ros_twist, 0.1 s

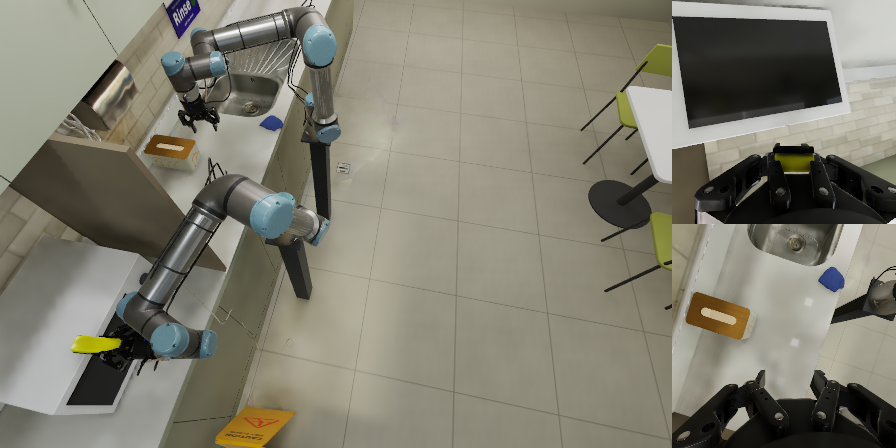R 373 73 309, -1 -1 -100, -95 -32 1, 79. L 327 921 320, 98 21 -5, -20 96 18, 37. Camera -353 928 1293, 10 -47 -87, -98 -21 0

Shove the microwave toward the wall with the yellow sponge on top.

right_twist: {linear: {x: 0.000, y: 0.000, z: 0.000}, angular: {x: 0.00, y: 0.00, z: 0.00}}
right_gripper: {position: 0.079}
left_twist: {linear: {x: 0.022, y: 0.018, z: 0.005}, angular: {x: -0.16, y: 0.04, z: 0.00}}
left_gripper: {position: 0.000}
